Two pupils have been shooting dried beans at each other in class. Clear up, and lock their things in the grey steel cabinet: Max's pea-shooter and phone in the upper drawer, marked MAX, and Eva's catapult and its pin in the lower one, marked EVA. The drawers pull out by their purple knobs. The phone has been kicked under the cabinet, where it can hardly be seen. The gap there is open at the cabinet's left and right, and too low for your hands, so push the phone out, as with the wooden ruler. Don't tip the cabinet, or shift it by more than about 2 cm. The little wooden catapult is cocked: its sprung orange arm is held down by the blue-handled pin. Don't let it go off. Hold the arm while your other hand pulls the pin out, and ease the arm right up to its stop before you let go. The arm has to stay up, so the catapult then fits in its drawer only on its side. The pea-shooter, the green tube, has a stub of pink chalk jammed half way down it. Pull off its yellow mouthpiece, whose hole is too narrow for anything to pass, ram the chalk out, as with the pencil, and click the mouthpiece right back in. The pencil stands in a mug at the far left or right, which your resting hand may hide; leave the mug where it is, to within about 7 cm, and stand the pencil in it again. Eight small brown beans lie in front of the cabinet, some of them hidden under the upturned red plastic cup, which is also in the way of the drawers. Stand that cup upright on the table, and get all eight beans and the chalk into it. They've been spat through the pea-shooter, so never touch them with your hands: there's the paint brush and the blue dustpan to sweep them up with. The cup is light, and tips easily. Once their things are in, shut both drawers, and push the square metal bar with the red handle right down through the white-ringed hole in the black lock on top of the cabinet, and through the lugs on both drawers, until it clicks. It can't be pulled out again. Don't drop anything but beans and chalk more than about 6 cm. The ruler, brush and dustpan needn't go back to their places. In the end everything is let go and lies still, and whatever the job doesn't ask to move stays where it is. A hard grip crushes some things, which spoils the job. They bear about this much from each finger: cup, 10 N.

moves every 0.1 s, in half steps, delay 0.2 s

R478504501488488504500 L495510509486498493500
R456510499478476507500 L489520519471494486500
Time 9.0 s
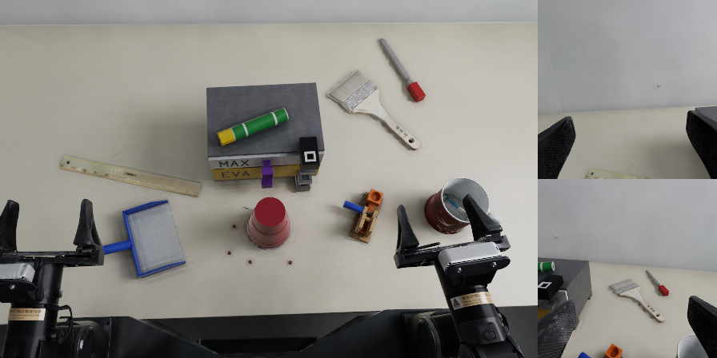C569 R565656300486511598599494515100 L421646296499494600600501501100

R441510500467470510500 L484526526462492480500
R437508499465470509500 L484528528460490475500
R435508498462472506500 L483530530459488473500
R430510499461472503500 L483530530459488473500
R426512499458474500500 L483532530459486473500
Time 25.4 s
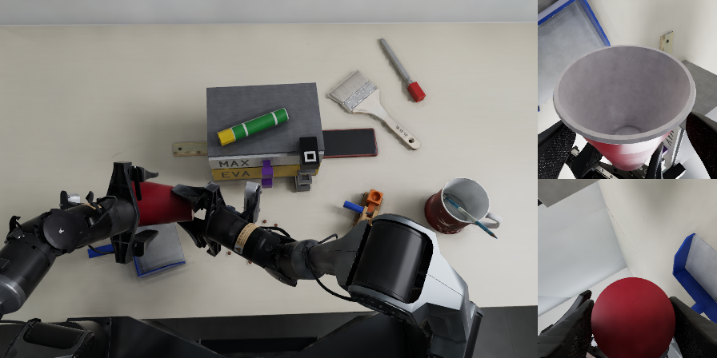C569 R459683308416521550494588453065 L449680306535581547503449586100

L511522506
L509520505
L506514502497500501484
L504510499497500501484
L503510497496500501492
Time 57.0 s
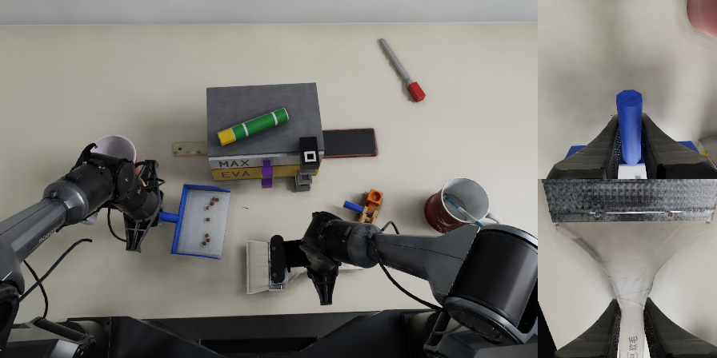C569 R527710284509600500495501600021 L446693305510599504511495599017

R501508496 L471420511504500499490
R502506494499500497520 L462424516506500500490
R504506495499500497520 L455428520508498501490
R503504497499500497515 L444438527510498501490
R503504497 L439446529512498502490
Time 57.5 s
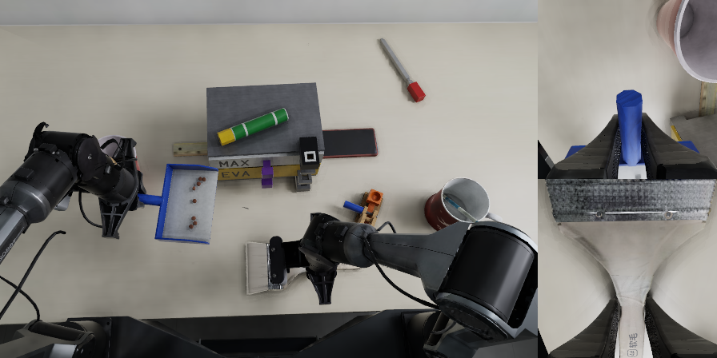C569 R526711285509600500494500600038 L441677309513599509508490599017

R501478498 L430458535515498501490
R498450499 L427466538517496500490
R499428510504502508500 L424478541517496500490
R499418521507506517500 L427484544520496498490
R502418530509508522500 L428486549522496499490
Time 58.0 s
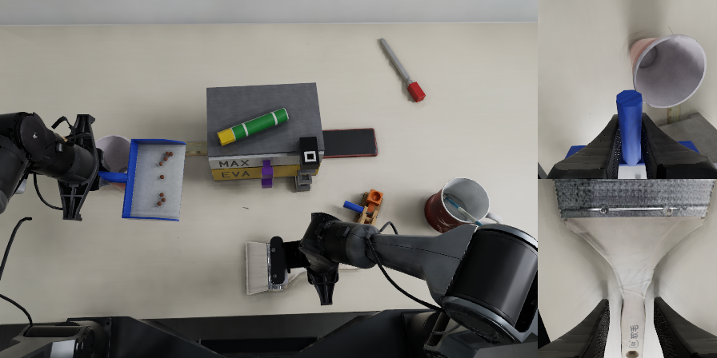C569 R527706285509600501494499600039 L426669315512597519504480598017

R506420536510510525500 L428488553522496497490
R512428544509512522540 L428492555520496497490
R514434551507512522540 L426494554520494497490
R516446563503512516539 L426494554520494498490
R518454570500512513520 L424492554520494498490
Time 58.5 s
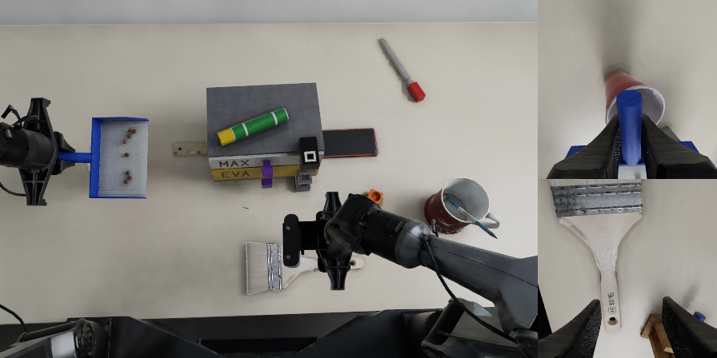C569 R528693292496600508500492600064 L413667323513594532500468595017

R521464573496512511508 L424492554522494497490
R523474574493510508500 L424492554522494497490
R523480572493506508500 L424492554522494497490
R523482574492504510500 L424492554520494497490
R523482574494500511500 L444484546518496509490
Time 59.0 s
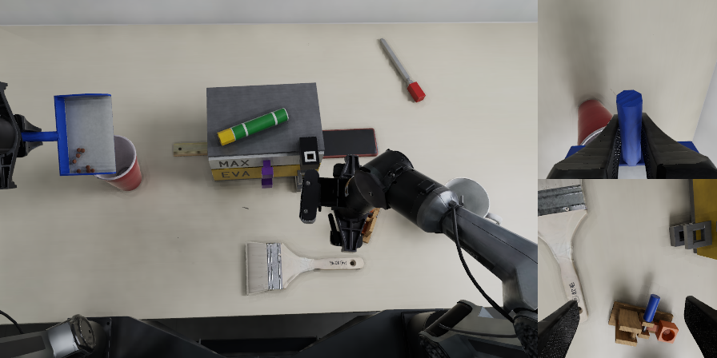C569 R534686308489599508510493599094 L396666333513588546494454589017

R523480574496500511500 L461476539514496520490
R521480573498496512500 L486470527508498531490
R521480573499496515500 L505464517503498539490
R521480573499492515500 L516458510502498543490
R523480574501492515500 L519458507504498544490
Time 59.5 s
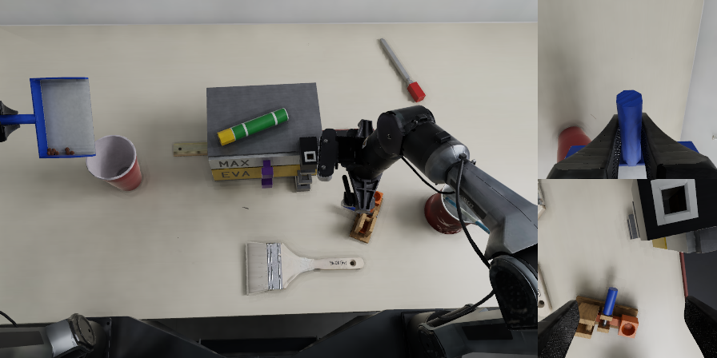C569 R539684324483598505510496599094 L389662339501585552500448585017

R522480576503490516500 L517464506501498540490
R522480576505488517500 L517470506499496540490
R521490573505486517500 L517474506497496537490
R522502571503486516500 L519474507496496535490
R519520562497486514500 L520476505495494532490
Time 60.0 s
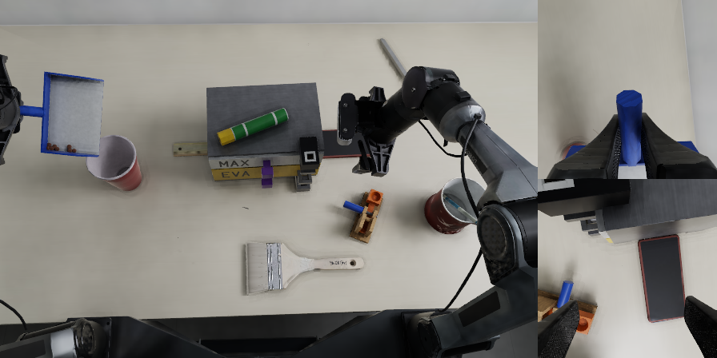C569 R545683340473596506504495600094 L394656340477583551514451586017

R514530550494488511500 L517476506496494530490
R508524532495492509500 L510480508498494523490
R504520525495494509500 L506484506497496520490
R503516522495494509500 L506490506496496518490
R502514520497496508500 L506492506496498518490
